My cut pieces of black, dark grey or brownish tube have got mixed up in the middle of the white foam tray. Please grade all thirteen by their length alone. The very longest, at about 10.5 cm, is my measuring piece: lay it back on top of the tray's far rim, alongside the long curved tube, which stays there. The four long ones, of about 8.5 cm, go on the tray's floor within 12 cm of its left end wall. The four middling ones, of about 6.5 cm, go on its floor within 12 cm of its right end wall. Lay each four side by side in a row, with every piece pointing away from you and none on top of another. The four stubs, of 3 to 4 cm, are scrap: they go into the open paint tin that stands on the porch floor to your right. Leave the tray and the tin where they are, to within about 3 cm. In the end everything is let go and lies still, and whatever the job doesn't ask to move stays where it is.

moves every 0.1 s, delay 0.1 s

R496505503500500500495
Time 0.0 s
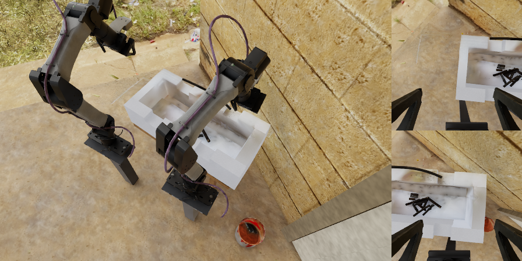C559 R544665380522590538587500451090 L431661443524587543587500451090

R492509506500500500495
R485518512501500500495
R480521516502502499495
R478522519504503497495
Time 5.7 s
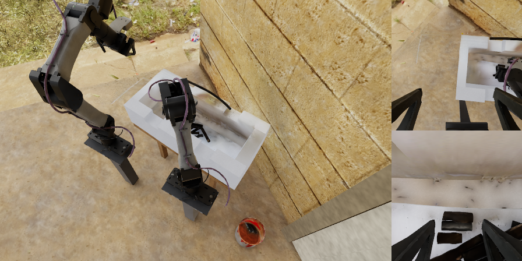C559 R494749420533584544582497443059 L431661443524587543587500451090

R503507504
R502509503
R502510502497499502500
R501510501496499502500
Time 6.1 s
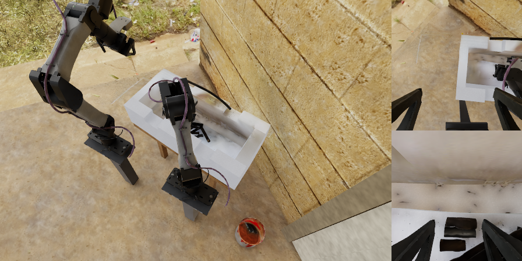C559 R494749422534582547582498443059 L431661443524587543587500451090

R501509499496498502500
R501509497495498502495
R500508496495498502495
R500508495495498502495
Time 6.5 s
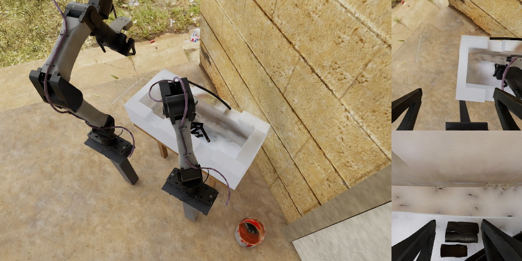C559 R495750423534581547582498443056 L431661443524587543587500451090

R499508496495498502495
R499507496496499503495
R499506495496499502495
R498505494497499502495
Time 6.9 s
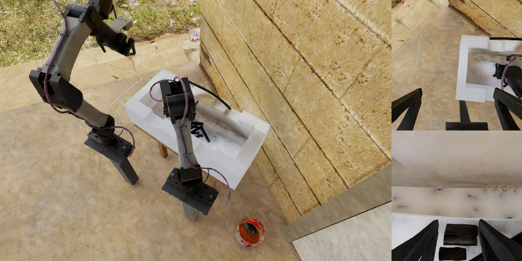C559 R495750424534582546582498443049 L431661443524587543587500451090

R498505495497499501495
R498504496498499501495
R498503496498500501495
R498503497498500501495
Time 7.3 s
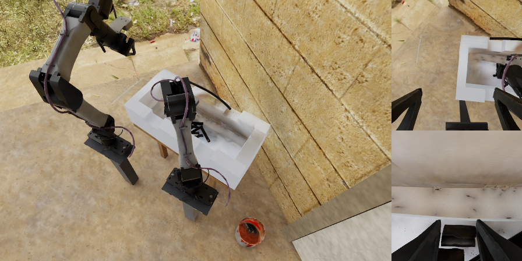C559 R496751424534582545582498443043 L431661443524587543587500451090

R497503497499500501495
R497503498499499501495
R496503498499499501495
R496503498499499501495
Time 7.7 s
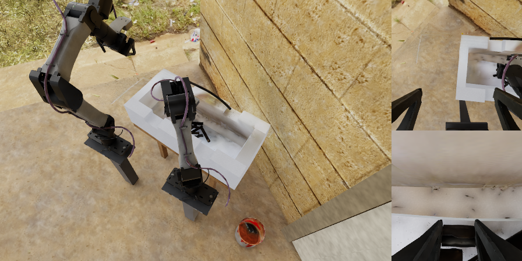C559 R496751423534583545582497443039 L431661443524587543587500451090

R496503498499500502508
R496503498
R496503498
R496503498
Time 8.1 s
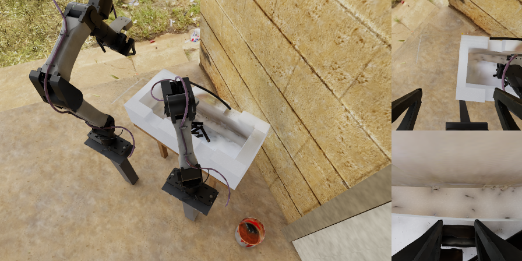C559 R496751423534583545582497443039 L431661443524587543587500451090

R496503498
R496503498
R496503498
R496503498
R496503498
R494497495 L504505497500500500495
R492492492 L508509494500501500495
R492479491 L517518487497504502495
R493467490 L523523482495506503495
R495461494 L522523483495506503495
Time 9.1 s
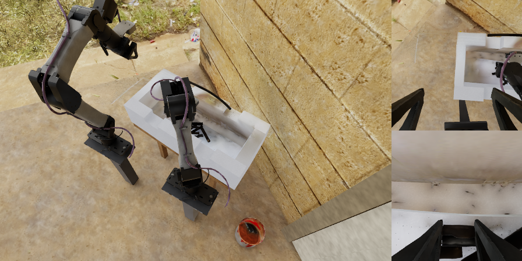C559 R495750421532585541583496444039 L435665441524588540585500447084

R504452496505502500500 L520525483494507504495
R511447495506504499500 L520525483493509505495
R515448495506504499500 L520524483493510505495
R522453489506506499500 L521526483492511506495
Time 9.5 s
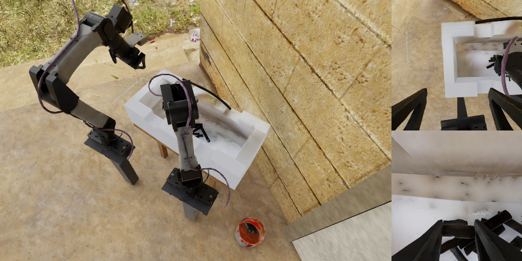C559 R494741417529587539583497445039 L443672435525592531578500437076

R530460482504508499500 L521529483491511507495
R533465477503508499500 L522530482490511507495
R534467476504508500500 L521530481490511507495
R534470476504508500500 L521529481490511507495
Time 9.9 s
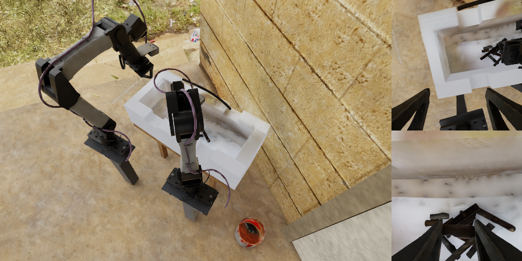C559 R501732410529589536579498439039 L450680429522596519568499427069

R533473476504507500500 L520528481490511506495
R533474476503506499500 L519528481490511506495
R533475475503506499500 L519528480490511506495
R533476476503505499500 L519527479490511506495
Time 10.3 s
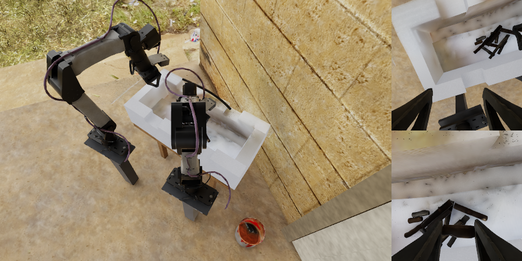C559 R511728400529591531573500431039 L457688424518598509559497420062

R533477475503505499500 L519526479490512506495
R533477475503505498500 L518526479489512506495
R532478475503504498500 L517525479489512506495
R533478474502504498500 L517524479490512505495
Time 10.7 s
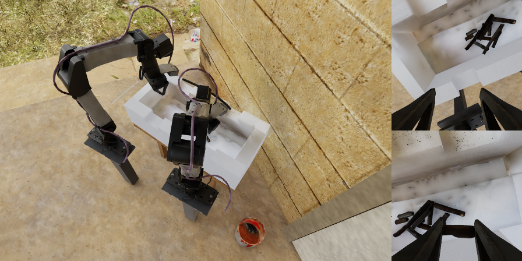C559 R521723391527592527566502425039 L464696420512599499550493414055

R534479473502504498500 L517522479490512505495
R533480474501503498500 L516520480490511505495
R532480473501503497500 L516519481490511505495
R532480473501502497500 L517517482491511504495
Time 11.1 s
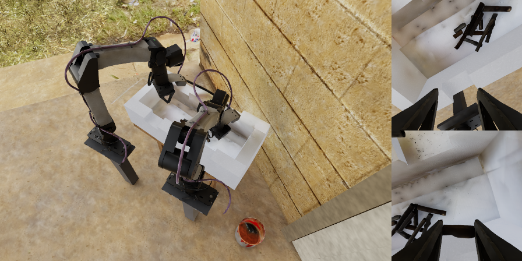C559 R531720380525594523559504419039 L470704415506599490540489409048

R533478475502502497500 L517515482491511503495
R534478476503502496500 L515515482491511503495
R536476477503502495500 L514515483491510504495
R536476478503501494500 L513514483491510504495
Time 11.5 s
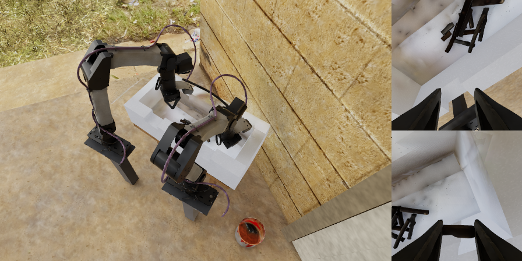C559 R539719369522596517551504414039 L476710411501599484532484406040

R537476477502501494500 L513514483491510504495
R537478475501501494500 L512514483491510504495
R537481475500501494500 L510513484491509505495
R536484473499501495500 L509513484492509505495
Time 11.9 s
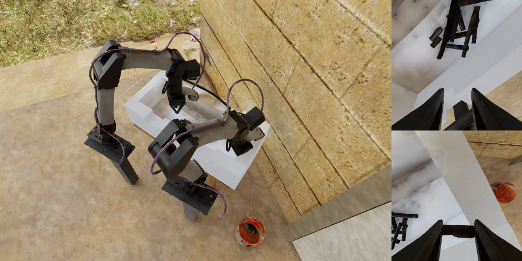C559 R548716359520597516544506410039 L481715407496598478524480405033

R537485472499501495500 L507513484492509505495
R537485471499501495500 L505512483491508505500
R536489470499501494500 L504512484491508506500
R535494468498501494500 L504512484491508506500
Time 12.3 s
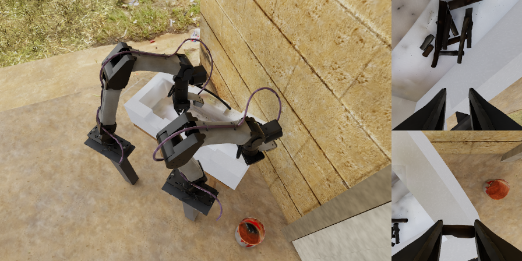C559 R557716349517598514537507407039 L485720405492597475517477404028

R533496468497502494500 L502511484491507506500
R532502468497502494500 L500511483491507507500
R531506469497502493500 L499511484492506507500
R530509469497502493500 L498510484492506507500
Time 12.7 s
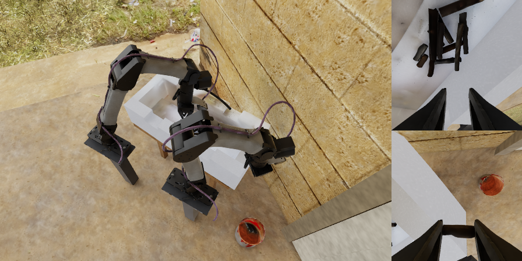C559 R562720339512599512531507405039 L489724403489595472511473404028

R528514470496502492500 L496510484492505506500
R525519470495503492500 L496510485492504506500
R523521471495503492500 L496510487493503506500
R518526471495504494500 L497510488494503505500
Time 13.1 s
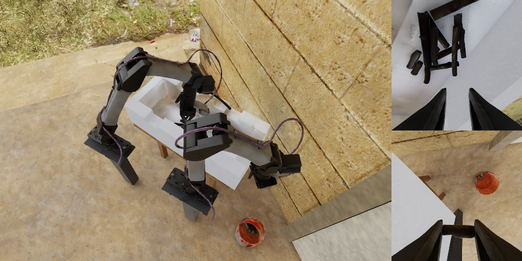C559 R566728330510599510525507403039 L490728401486594470508471405028

R518527470494504494500 L497509488494503505500
R517527470493504494500 L497509489495502504500
R518528469493504493500 L497509490495502504500
R518529467492504493500 L496509491495502504500
